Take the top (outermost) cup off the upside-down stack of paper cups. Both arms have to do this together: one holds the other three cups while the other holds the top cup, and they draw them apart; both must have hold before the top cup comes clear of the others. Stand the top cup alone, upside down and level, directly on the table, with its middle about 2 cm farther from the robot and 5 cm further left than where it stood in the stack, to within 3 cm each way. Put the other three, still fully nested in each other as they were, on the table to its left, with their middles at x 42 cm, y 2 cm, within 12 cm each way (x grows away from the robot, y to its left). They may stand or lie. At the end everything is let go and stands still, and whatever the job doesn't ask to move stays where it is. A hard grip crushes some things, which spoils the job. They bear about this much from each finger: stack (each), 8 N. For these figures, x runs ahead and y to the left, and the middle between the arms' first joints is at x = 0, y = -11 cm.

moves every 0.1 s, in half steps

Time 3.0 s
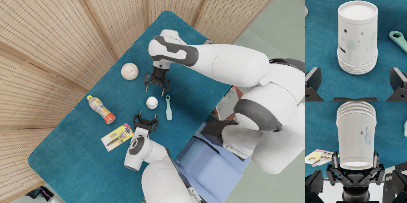C581 R501703292479558421597500474085e581595271 L494722268522554581597500474085e524585183

R496506501 L500506503
R497504500
hold
L500496500
L500496500
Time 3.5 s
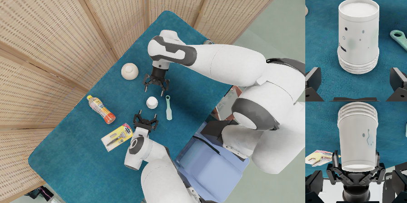C581 R500704292479557421597499474085e580596272 L494722269522553582597500474085e524586184

L500496500
L502496499
L502496499
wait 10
R498508484 L506506515
R495520469 L513516531
R492530452 L519524546
R487538442 L520536555
R487540445 L514546552
R487538452 L510554547
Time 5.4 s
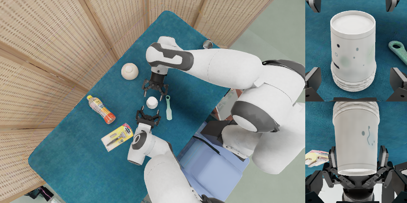C581 R499707285480556420597498475085e579597271 L498722276523551583597499474085e525587186

R491530467 L502552536
R495522479505502504500 L497546527
R497516490505502504500 L495538516
R498512494505502504500 L494530512
R496510495 L496526508
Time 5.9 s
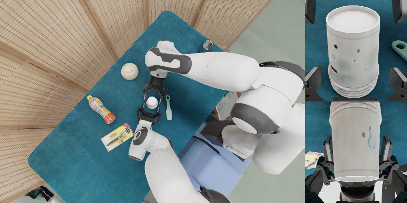C581 R498710282480556420597498475085e578597270 L499725279523551583597499474085e524590189

R496510495 L496524508
R496510495 L496526505
R498508494 L496526505
R498508487 L499528513
R496510481 L503526520
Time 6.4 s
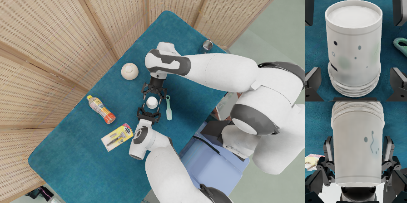C581 R498712281479557421597500474085e578597269 L499727280522553582597500474085e524591191

R496510478 L503522525
R497508480 L502518523
R498504484 L501514519
R498504487 L500510517
R496504488 L501510514
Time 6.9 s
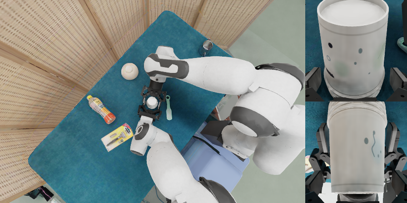C581 R497714277479557421597500474085e577597268 L500730283522553582596500474085e525594194

R497502492 L499506513
R498502491 L501506512
R497502492 L501506512
R498502494 L500504507
R498500497 L499504506
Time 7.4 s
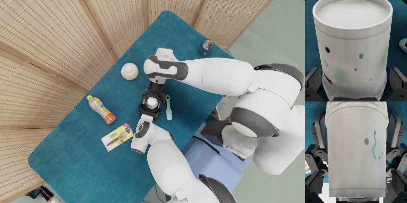C581 R497715276479558421597500474085e577597268 L500731285522553582596500474085e525596195

hold
hold
hold
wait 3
R500496500500500500468 L500500500500500500494
R500498500500500500468 L500500500502500499494
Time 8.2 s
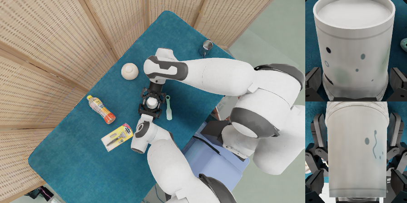C581 R497715276479558421597500474075e577596268 L500731286522554582596500474082e525596195

R500498500500500500470 L500500500502500499488
R500498500500500500486 L500500500500500500494
L500498500502500499494
hold
hold
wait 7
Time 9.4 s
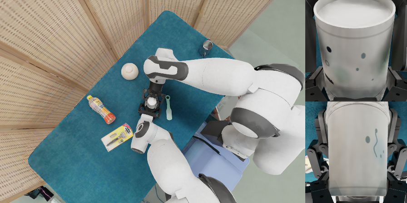C581 R496714276479558421597500474053e577596268 L500731286522553582597500474073e525596195

hold
hold
L500500497500500500511
L500500497500500500511
L500500497498500501510
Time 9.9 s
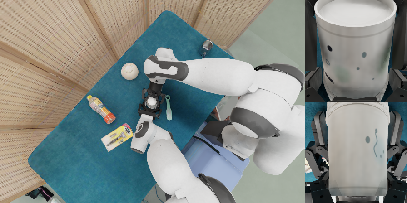C581 R496714276479558421597500474053e577596268 L500732286522553582597500474084e525596195

hold
hold
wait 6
R500500500
R500494500
R500488500
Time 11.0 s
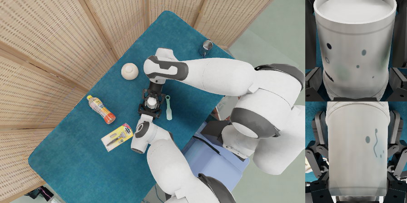C581 R496714276479558421597500474053e577596267 L500732285522553582597500474084e525596195

R500480500
R502474499
R502472499
R503472498
R505480496
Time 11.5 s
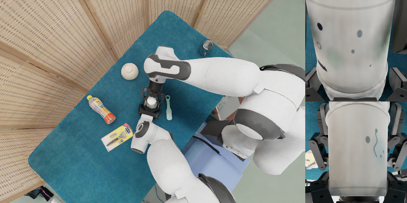C581 R496710276478558422596502473053e578594267 L500732285522554582597500474084e525596195

R505488496
R506494495
R505498496
R505498496
R505498496
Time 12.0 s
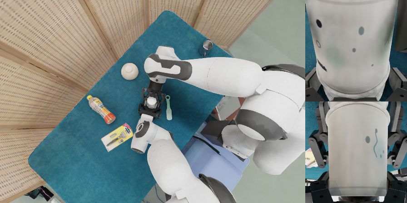C581 R496709276478558422596501473053e579593266 L500731286522554582596500474084e525596195

R503498498
hold
hold
hold
hold
R502500503
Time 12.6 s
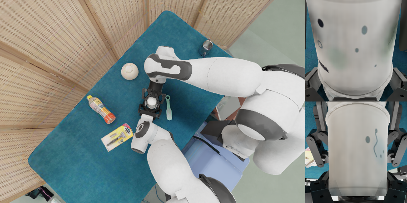C581 R496709275478557421596500473053e579593266 L500731285522554582597500474084e525596195

hold
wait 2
R498498504
R498498504
R498500504
hold
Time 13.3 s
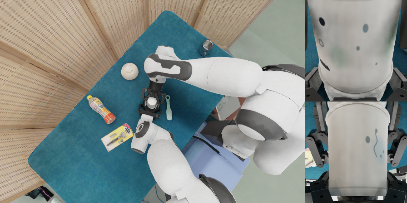C581 R497709275479558421597500474053e579593266 L500731285522554582597500474084e525596195

hold
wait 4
L500500500502500499489
L500500500502500499489
R498500501 L500500500502500499490
hold
